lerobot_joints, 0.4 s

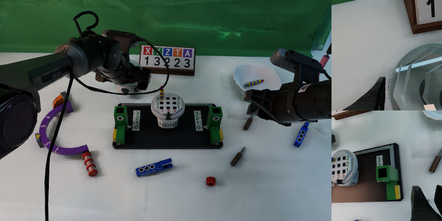R joints 14 93 -56 25 20 2, 397 -166 120, 55 28 -79, -3 -94 -35, 20. L joints -19 135 -107 4 32 -8, 566 121 39, 55 -14 -83, -24 -97 0, 80. Camera 17 30 537, 67 -1 -75, 1 -100 3
{"right_j1.pos": 14.2, "right_j2.pos": 92.7, "right_j3.pos": -55.5, "right_j4.pos": 25.1, "right_j5.pos": 19.8, "right_j6.pos": 1.5, "right_grip.pos": 20, "left_j1.pos": -19.0, "left_j2.pos": 134.9, "left_j3.pos": -106.9, "left_j4.pos": 4.2, "left_j5.pos": 31.9, "left_j6.pos": -7.7, "left_grip.pos": 80}

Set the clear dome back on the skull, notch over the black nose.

{"right_j1.pos": 14.2, "right_j2.pos": 92.7, "right_j3.pos": -55.5, "right_j4.pos": 25.1, "right_j5.pos": 19.8, "right_j6.pos": 1.5, "right_grip.pos": 21, "left_j1.pos": -19.1, "left_j2.pos": 134.4, "left_j3.pos": -107.2, "left_j4.pos": 4.1, "left_j5.pos": 32.0, "left_j6.pos": -7.6, "left_grip.pos": 68}
